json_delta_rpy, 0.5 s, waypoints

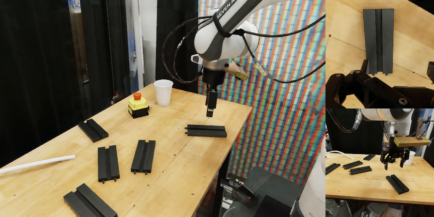R 403 -201 113, 1 4 -100, -54 84 3, 88. Camera 66 455 508, 57 -67 -47, -76 -65 0

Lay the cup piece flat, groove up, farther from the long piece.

{"arm": {"position": {"x": 1.6, "y": -26.6, "z": -57.5}, "rotation": {"roll": -1.9, "pitch": 0.9, "yaw": 4.5}}}
